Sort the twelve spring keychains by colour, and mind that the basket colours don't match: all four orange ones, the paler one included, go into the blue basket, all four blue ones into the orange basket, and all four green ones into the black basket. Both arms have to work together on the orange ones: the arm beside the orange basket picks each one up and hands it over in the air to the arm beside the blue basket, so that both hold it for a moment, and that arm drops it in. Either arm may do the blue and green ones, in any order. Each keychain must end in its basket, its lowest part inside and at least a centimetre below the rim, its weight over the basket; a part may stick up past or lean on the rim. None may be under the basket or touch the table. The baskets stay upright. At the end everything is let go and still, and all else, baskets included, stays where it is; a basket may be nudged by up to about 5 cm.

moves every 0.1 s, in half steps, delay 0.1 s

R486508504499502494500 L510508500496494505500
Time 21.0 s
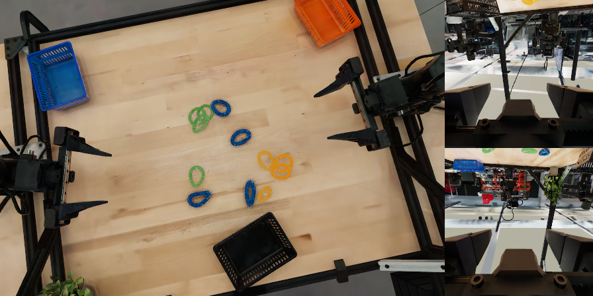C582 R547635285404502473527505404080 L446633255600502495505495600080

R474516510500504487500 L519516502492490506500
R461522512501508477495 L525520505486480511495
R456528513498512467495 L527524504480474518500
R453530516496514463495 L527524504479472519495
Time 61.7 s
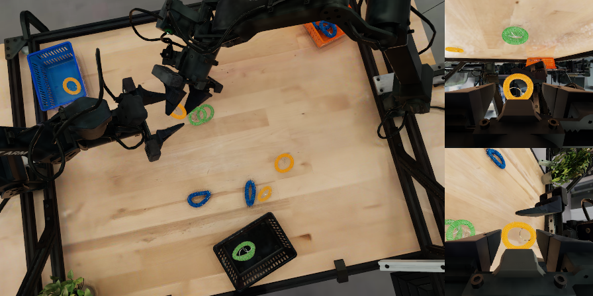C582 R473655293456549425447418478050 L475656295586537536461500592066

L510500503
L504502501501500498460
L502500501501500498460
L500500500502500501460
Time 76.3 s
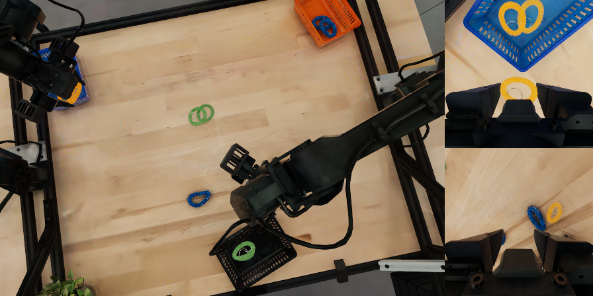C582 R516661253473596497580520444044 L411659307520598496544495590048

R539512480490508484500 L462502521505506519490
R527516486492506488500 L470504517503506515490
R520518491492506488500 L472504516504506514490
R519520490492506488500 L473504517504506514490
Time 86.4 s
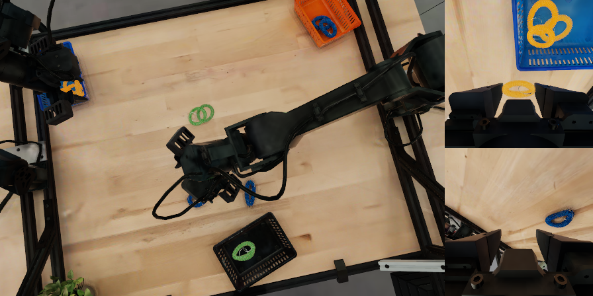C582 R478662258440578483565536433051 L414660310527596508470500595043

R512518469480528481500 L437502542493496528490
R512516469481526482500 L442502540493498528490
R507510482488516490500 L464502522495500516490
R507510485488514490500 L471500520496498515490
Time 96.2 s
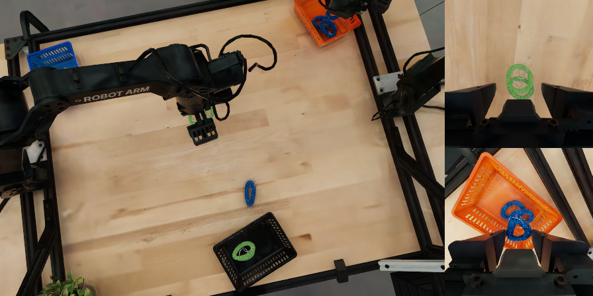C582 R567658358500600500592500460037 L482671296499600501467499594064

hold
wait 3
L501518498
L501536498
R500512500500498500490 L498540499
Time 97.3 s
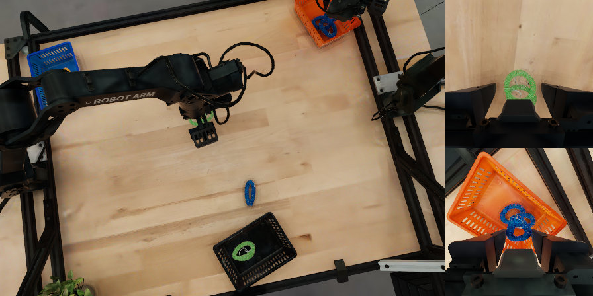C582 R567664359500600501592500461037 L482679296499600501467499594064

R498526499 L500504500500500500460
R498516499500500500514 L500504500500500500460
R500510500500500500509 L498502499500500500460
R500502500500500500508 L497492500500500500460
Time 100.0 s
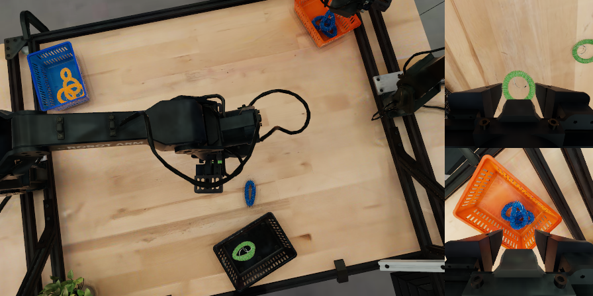C582 R567657358500600501592500461045 L495662266516598493506506600045

L529492439497524487490
L528494437499524489490
L529492439497524487490
L529492439497526487490
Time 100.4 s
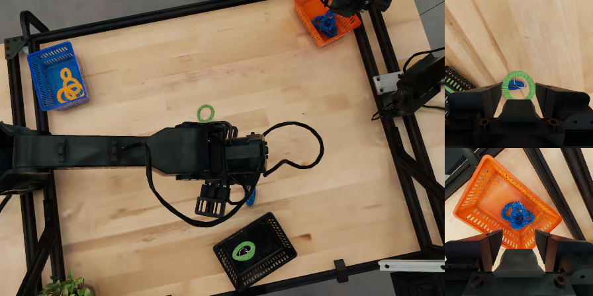C582 R567657358500600501592500461045 L501661254523597488523506597045

L529492439497526487490
L529492439497524487490
L529492436497524487490
L529494439497524487490
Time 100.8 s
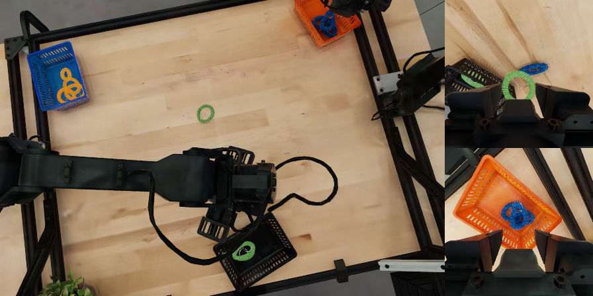C582 R567657358500600501592500461045 L507660242528594482539506592045

L528494437499526489490
L528494440499524489490
L528494437497526487490
L528500440497526487490
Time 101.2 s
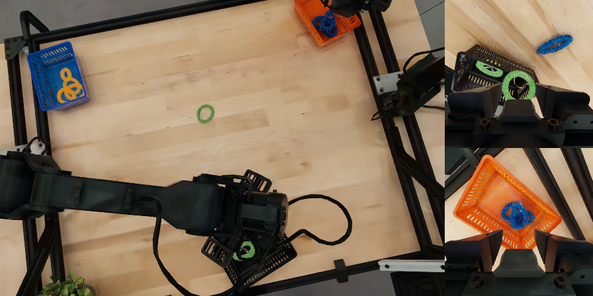C582 R567657358500600501592500461045 L512659229532592475555503583045

L527516445497526487490
L524532452497524487490
L519546464498522490490
L514548473499520492490
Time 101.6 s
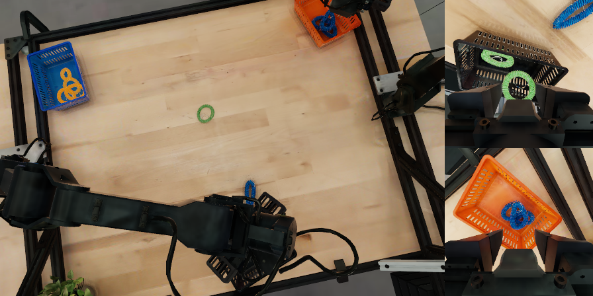C582 R567657358500600501592500461045 L517665219534588468569500573045

L508540484499512494490
L503534490
L503520497498500499514
L501512498500500500512
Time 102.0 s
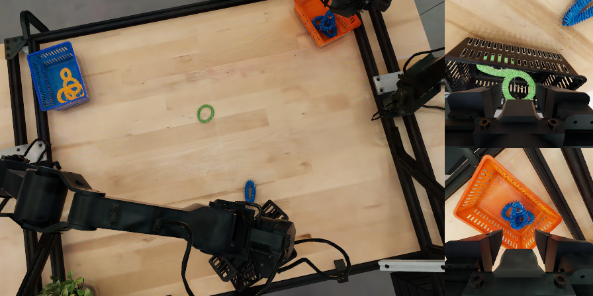C582 R567657358500600501592500461045 L518672217534587465573499569045

R500502482 L500504500500500500510
R501504464 L500494500
R501508444497496500500 L497480510500498500500
R502508434497494500500 L493468518500496500500
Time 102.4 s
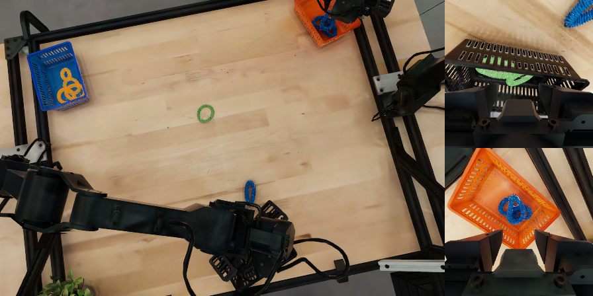C582 R568658353500600500592500462045 L518671217534587465572499569056

R501508429497494500500 L488456534500486503500
R498508429496494502500 L483450543500478503500
R497508431496494502500 L478464552499474504500
R496506429496496502500 L478478562499474504500
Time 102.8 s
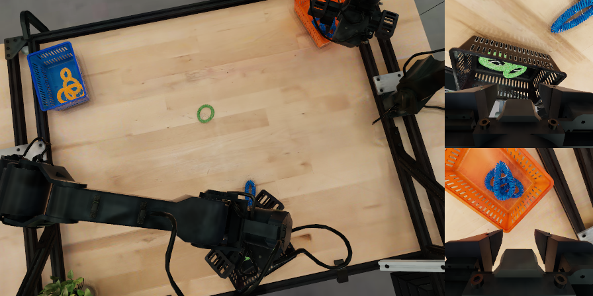C582 R567659338499600498594500466045 L515662225537588470563500578056

R491508428497496500500 L474496567501474506500
R491508428497494500500 L476502568502474504500
R487508430496494502500 L476510568502474504500
R483508429494494501500 L474508567501476506500
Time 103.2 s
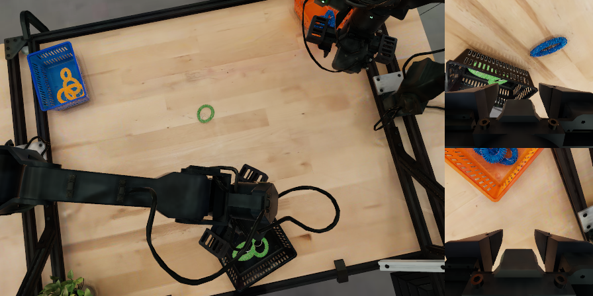C582 R566661324499600497595500470045 L510662238539589478548501588056

R480508430494496501500 L475508565499476504505
R479508431497494500500 L477510566500474503505
R475508433497494500500 L477510566502474504505
R473508434497494500500 L476512568502474504500
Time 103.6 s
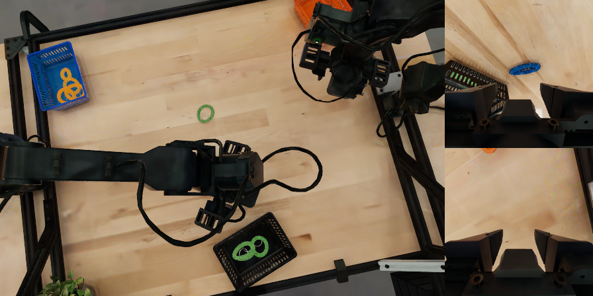C582 R561662311499600495596500474045 L505664252540591485532501595061

R471506435496496502500 L474510567500474503500
R467506437496496502500 L474510567499474504500
R465506438494494501500 L476508568499474504500
R464504437497494500500 L474510567502476504500
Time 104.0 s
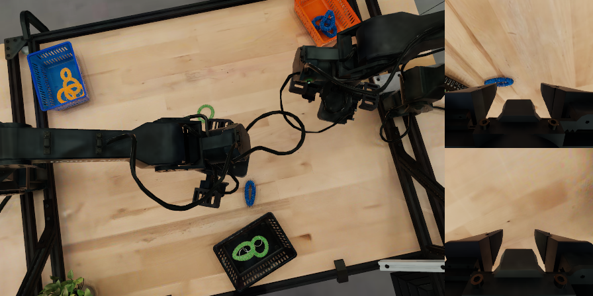C582 R555664298498600492597500477045 L500665265539592493514502599062

R462504438497494500500 L473512568502474504500
R460504439496496502500 L476510568502474504500
R459504443496496502500 L476506568500474503500
R459504443497496500500 L474508567500474503500
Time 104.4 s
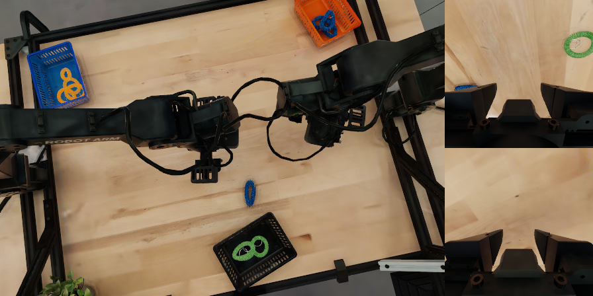C582 R547665287497599490598501480045 L495667279537593501497501600062

R457504442497496500500 L474510567501474506500
R457504442497494500500 L474510567501474506500
R456504443496494502500 L475510565500476503500
R455502445496494502500 L478512559500478503500
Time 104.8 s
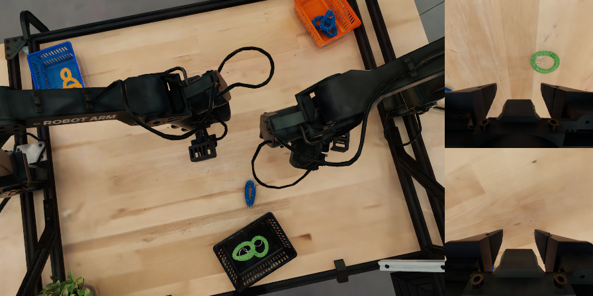C582 R538666275498599489599501484045 L490669292534594507479500598062

R455504445 L482514545500486503500
R453504446497496500500 L488512534502492501500
R453502446497494500500 L495508516
R455502445497494500500 L499504504
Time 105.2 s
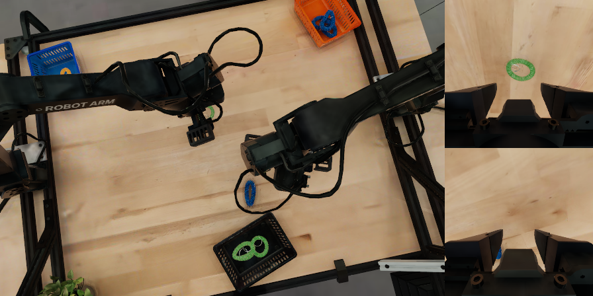C582 R529667265497599486599501487045 L488671299532594511472499596062

R455502448497496500500
R460502454497496500500
R470502468
R477502474497498500500
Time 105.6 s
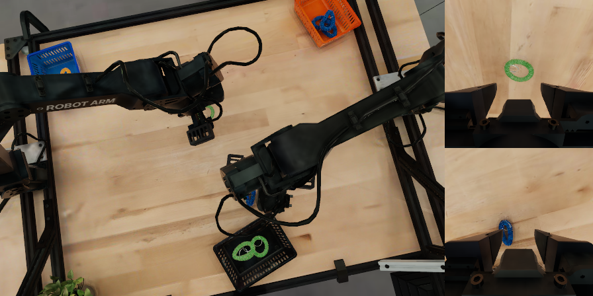C582 R521668256497599485600501490045 L488672299532594510472499596062

R481504476
R482502478497496500500
R485502483
R490502487
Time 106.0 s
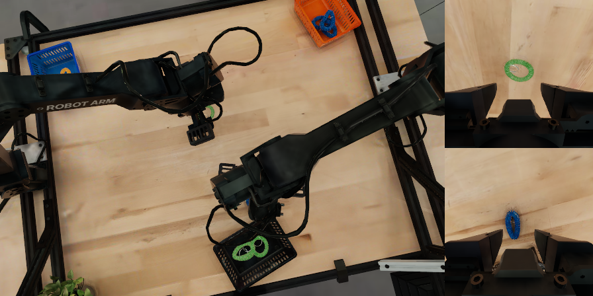C582 R517668252498599483600501491045 L488672299532594510472499596062

R492504488
R492504491
R494504492
R492504494
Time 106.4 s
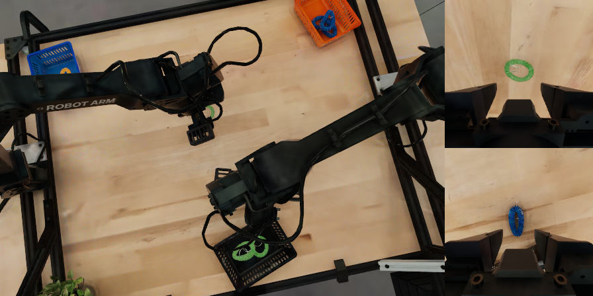C582 R516669250498599483600501492045 L488672299532594510472499596062

R495504493
R494502492
R498502496
hold
